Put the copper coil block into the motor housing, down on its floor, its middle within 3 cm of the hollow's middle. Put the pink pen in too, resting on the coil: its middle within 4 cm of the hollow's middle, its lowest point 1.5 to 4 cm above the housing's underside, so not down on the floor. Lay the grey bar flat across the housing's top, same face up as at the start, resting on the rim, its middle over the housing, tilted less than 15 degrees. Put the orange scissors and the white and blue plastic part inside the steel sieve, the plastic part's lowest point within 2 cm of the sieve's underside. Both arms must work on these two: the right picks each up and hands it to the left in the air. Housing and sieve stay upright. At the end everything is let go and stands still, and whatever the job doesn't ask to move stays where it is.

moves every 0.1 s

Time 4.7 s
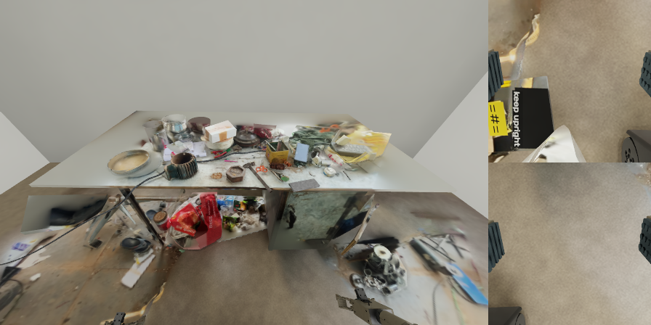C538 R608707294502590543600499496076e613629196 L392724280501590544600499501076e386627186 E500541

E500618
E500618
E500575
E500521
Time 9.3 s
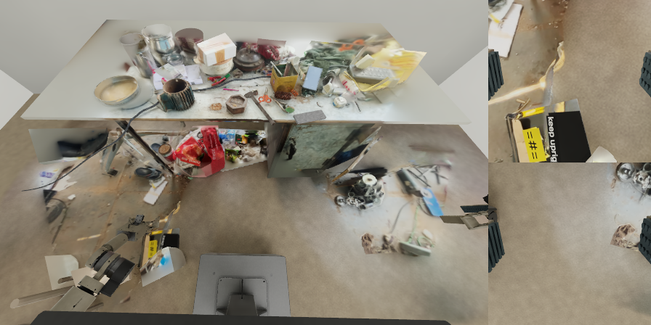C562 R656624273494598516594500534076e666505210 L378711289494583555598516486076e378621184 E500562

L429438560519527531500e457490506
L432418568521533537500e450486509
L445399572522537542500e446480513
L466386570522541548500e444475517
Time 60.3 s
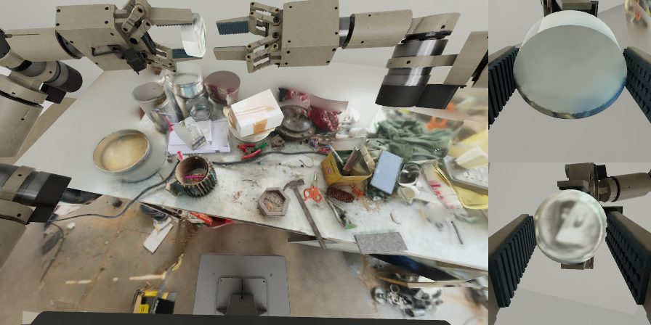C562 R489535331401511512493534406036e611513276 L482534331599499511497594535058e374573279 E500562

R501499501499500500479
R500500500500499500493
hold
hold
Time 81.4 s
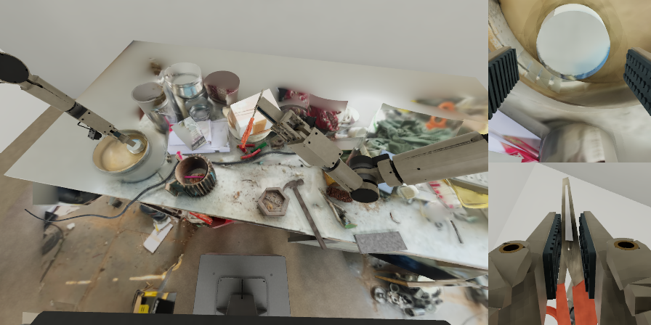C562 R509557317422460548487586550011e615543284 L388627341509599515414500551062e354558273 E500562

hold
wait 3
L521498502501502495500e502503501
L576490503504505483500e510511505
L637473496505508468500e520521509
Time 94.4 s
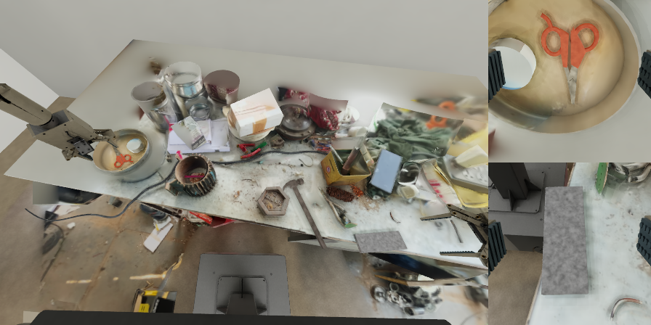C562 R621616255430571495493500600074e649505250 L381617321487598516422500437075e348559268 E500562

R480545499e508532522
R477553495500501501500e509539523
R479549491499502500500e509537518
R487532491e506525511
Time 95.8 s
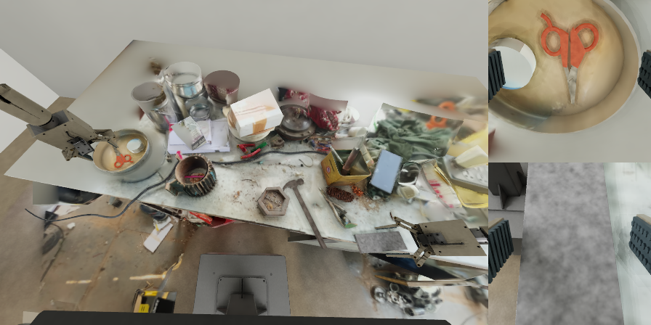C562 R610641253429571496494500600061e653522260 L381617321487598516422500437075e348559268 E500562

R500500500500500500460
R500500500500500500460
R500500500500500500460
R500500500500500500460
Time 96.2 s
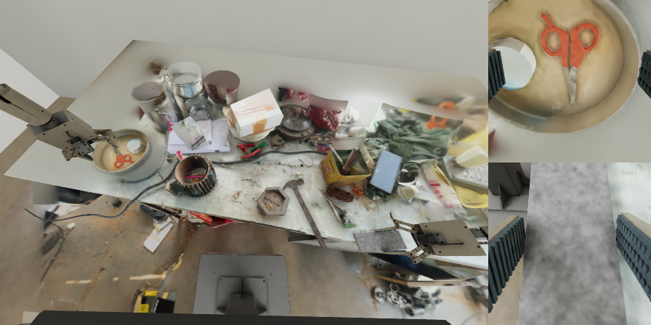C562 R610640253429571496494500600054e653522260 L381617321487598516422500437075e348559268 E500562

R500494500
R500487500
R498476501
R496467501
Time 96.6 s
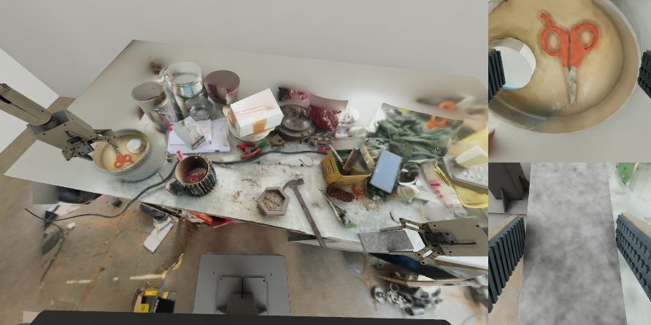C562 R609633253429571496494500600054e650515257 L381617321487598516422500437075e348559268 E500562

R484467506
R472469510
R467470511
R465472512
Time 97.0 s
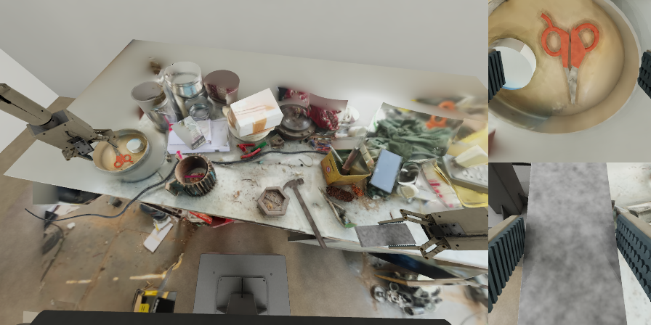C562 R597619257429571496494500600054e640502254 L381617321487598516422500437075e348559268 E500562

R464473512
R465472511
R465472511
R465473511
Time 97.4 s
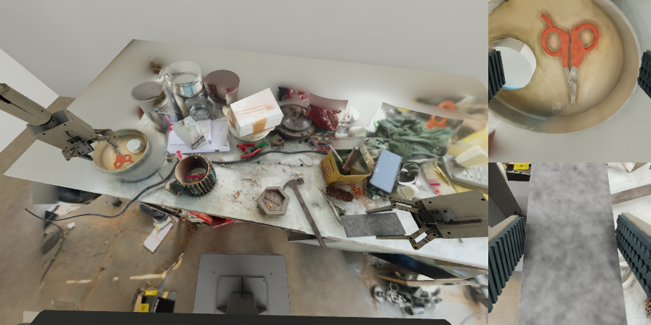C562 R582607262429571496494500600054e627491251 L381617321487598516422500437075e348559268 E500562

R468475510
R471477509
R478483507
R484488505
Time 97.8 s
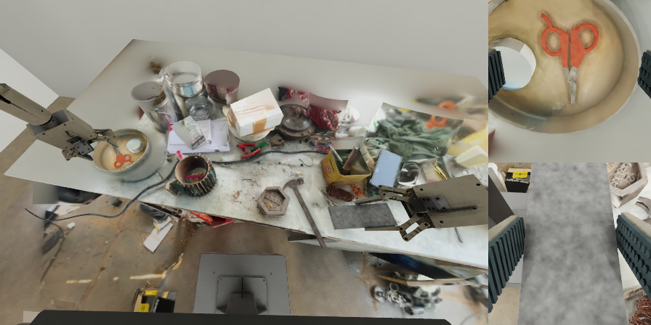C562 R571599266429571496494500600054e617485247 L381617321487598516422500437075e348559268 E500562

R492494502
R498498500
hold
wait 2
R499501503e499501501
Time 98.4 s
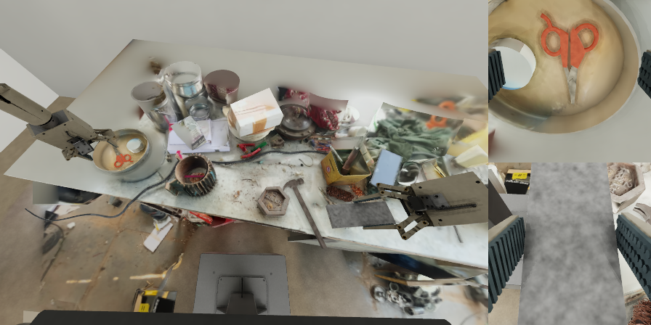C562 R570598267429571496494500600054e615484247 L381617321487598516422500437075e348559268 E500562

R495505512503499499490e496502505
R488510524507498497490e491504509
R481514535510497496490e486506513
R472515544513497497490e483510517
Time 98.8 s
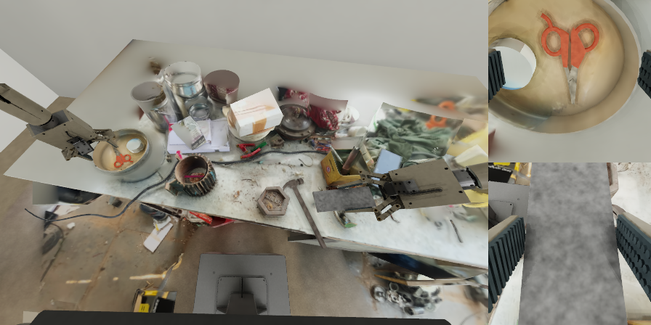C562 R564603280433574503491488599054e611487251 L381617321487598516423500437075e348559268 E500562

R461516550515497498490e480513520
R450515552515497498490e477516522
R438513552515498500490e475519523
R426509550515499502490e473523524
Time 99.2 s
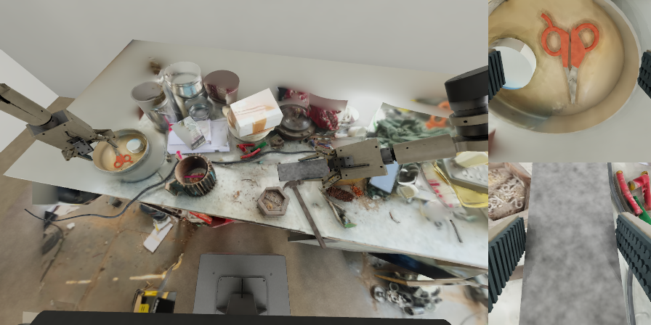C562 R541609304434573519488465593054e601494261 L381617321487598516423500437075e348559268 E500562

R418506544513501504490e472526523
R413501536510503506490e472528521
R413498527507506507490e472530519
R414496519503509508490e473532517
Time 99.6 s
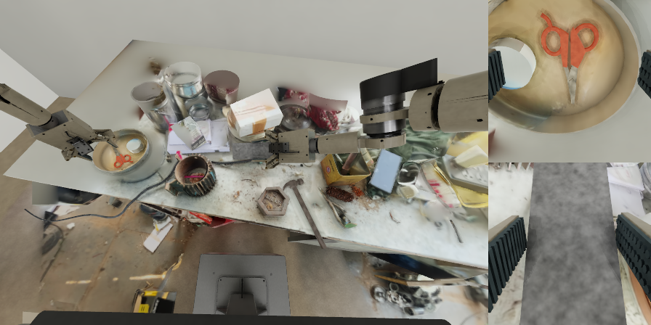C562 R504609320431563535499451587054e589506270 L381617321487598516423500437075e348559268 E500562

R420496510498510508490e473533515
R428497501494511507490e474533511
R437498494490512506490e476532509
R447501487486512505490e478531506
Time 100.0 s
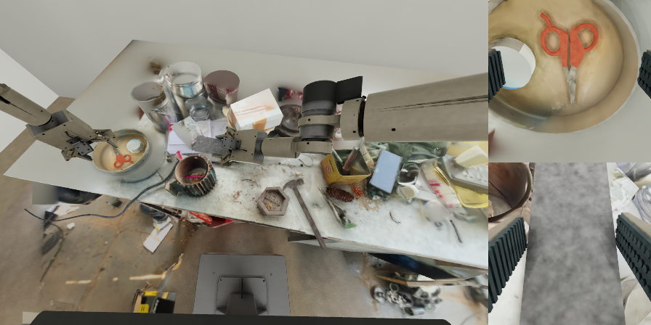C562 R475608321432561541520462590054e579520275 L381617321487598516423500437075e348559268 E500562

R455504481483511504490e479528503
R463505477482509503490e482526502
R470506475483507503490e485523501
R477506475484505502490e487519499
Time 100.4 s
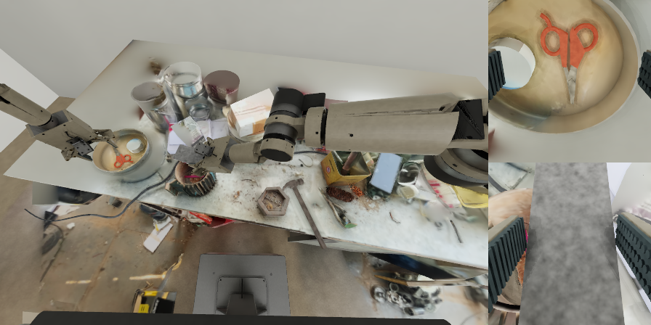C562 R460610312434568533533487594054e571531276 L381617321487598516423500437075e348559268 E500562

R482504477486504501490e490515499
R487502483489503501490e493512499
R492501490493501501490e496507500
R498501496e499502500
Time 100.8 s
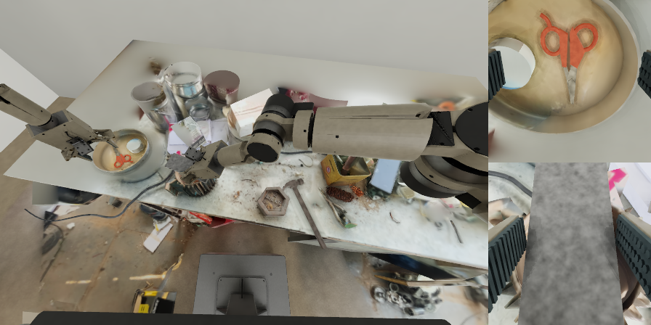C562 R456611306434571525536501593054e569535275 L381617321487598516423500437075e348559268 E500562

hold
hold
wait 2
R500506501
R500512501
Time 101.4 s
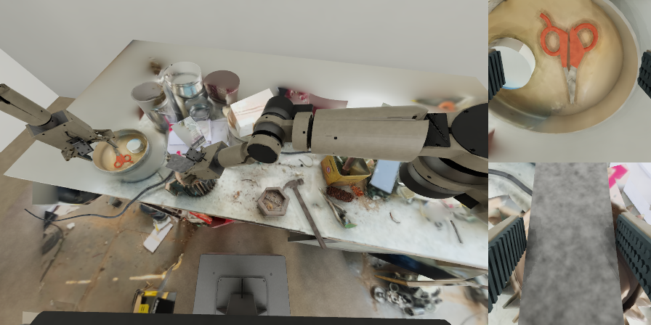C562 R456613306434571525536501593054e569536275 L381617321487598516423500437075e348559268 E500562

R500514500
R500513499
R500507499501500500517e496499498
R500502500501500500517e497496497
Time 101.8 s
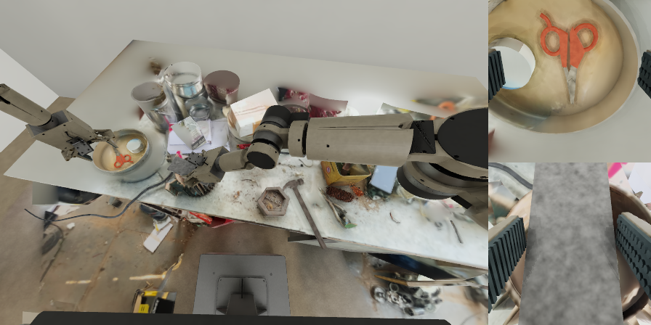C562 R456617306434570526536500593059e568538275 L381617321487598516423500437075e348559268 E500562

R500500500500500499515
R500500500500500500505
hold
hold
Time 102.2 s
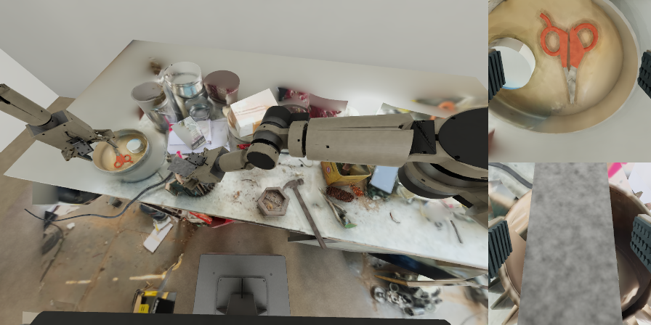C562 R456617306434570526536500593069e568537275 L381617321487598516423500437075e348559268 E500562

hold
R500492500
R500485500
R510477497500500500506
R519472493500500500506
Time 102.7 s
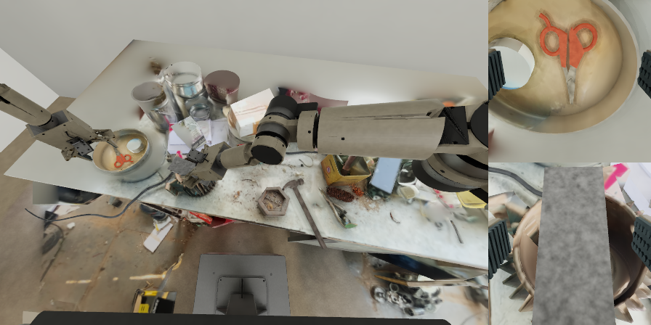C562 R458610304434571525536500593071e571530275 L381617321487598516423500437075e348559268 E500562

R525472492500500500505
R528473492
R523479494
R516485495e512477494
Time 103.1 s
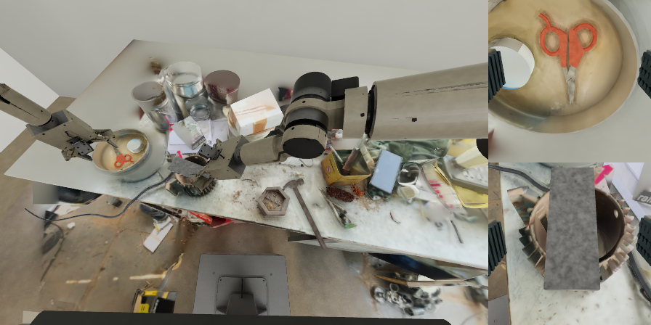C562 R468600301434571525536501593074e579518274 L381617321487598516423500437075e348559268 E500562

R508493498e505486495
R503499501
hold
hold
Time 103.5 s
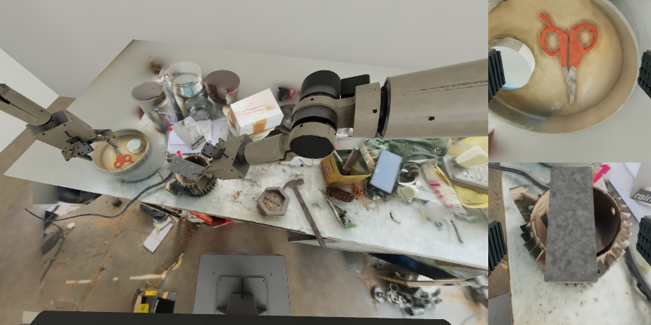C562 R470598301434571525536500593074e580515273 L381617321487598516423500437075e348559268 E500562

hold
hold
hold
hold
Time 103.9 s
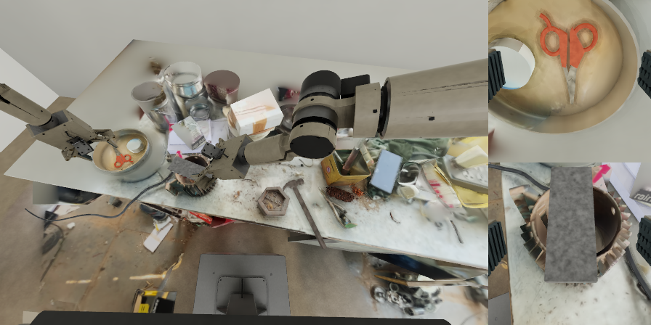C562 R470599301434571525536500593074e581515273 L381617321487598516423500437075e348559268 E500562

hold
hold
hold
hold
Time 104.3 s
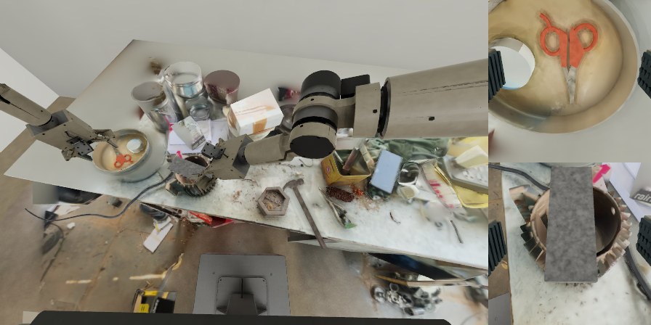C562 R470599301434571525536500593074e581515273 L381617321487598516423500437075e348559268 E500562

hold
hold
hold
hold
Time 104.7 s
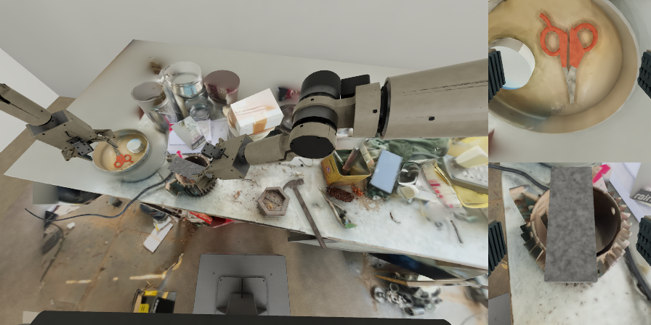C562 R470599301434571525536500593074e581515273 L381617321487598516423500437075e348559268 E500562

done
